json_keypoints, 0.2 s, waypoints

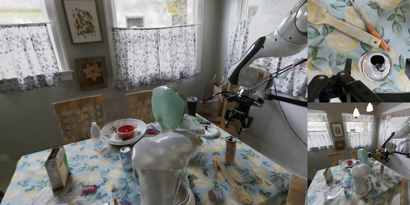R 401 -293 204, 11 40 -91, 97 -26 0, 71. Camera 171 558 701, 63 -68 -37, -75 -66 -6
{"arm": {"points": [388.6, -340.5, 313.7, 357.2, -281.0, 204.4, 445.4, -304.5, 204.4]}}

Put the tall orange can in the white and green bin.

{"arm": {"points": [393.1, -343.4, 284.6, 353.7, -281.6, 175.4, 458.0, -309.4, 175.4]}}
